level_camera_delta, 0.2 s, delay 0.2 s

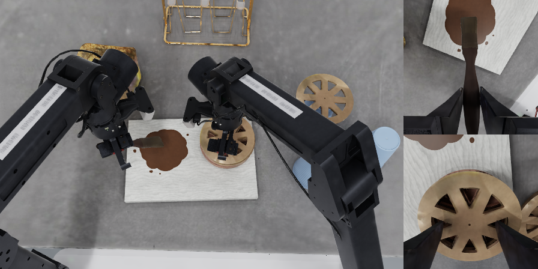R 53 795 322, 3 100 -4, 21 3 98, 64. L -177 704 269, -1 100 -2, 42 -2 -91, 20. Camera 856, -1 93 38, 100 1 0

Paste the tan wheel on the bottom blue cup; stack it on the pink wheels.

R500500500500500500518 L500500500500500500480
